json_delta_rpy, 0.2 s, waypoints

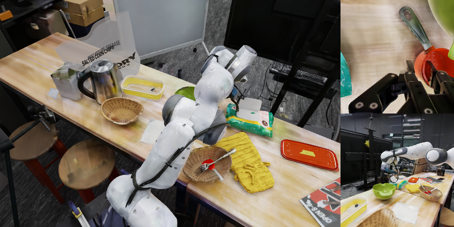R 684 268 28, -20 29 -94, -22 92 33, 24. Camera -95 -254 860, 45 52 -73, 75 -66 0

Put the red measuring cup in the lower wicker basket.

{"arm": {"position": {"x": -1.7, "y": 2.2, "z": -1.8}, "rotation": {"roll": 0.0, "pitch": -1.1, "yaw": -0.3}, "grip": 0.00}}
